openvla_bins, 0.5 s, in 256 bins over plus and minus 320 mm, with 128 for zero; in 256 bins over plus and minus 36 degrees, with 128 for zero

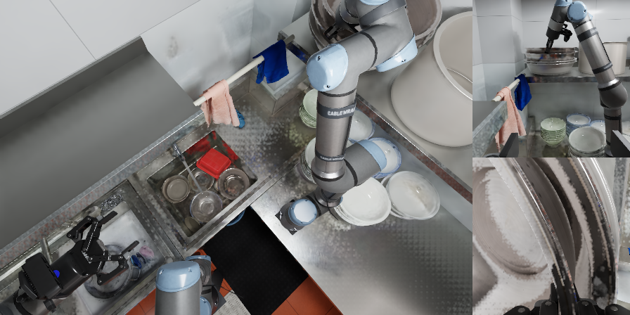R 314 -402 713, 17 -27 95, -72 62 31, 14. L -255 160 545, 73 -60 33, 68 69 -24, 88. Camera 1311, 0 -34 -94

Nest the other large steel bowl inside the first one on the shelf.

129 128 121 145 127 119 134 128 128 128 128 128 128 255
